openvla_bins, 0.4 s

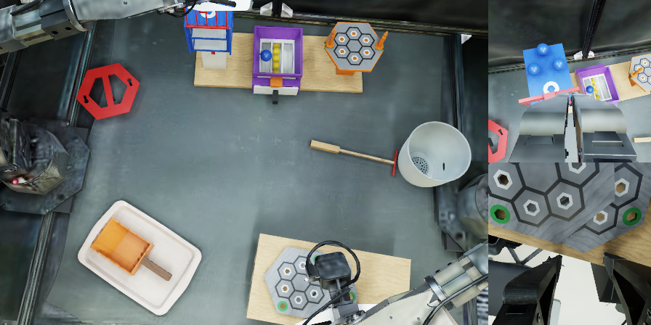R 153 288 754, -2 30 95, 98 -17 7, 42. L -46 -264 659, 19 -38 90, 96 25 -10, 0. Camera 916, 1 -30 -96

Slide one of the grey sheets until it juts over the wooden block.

128 128 128 128 128 128 165 118 121 124 124 116 101 0
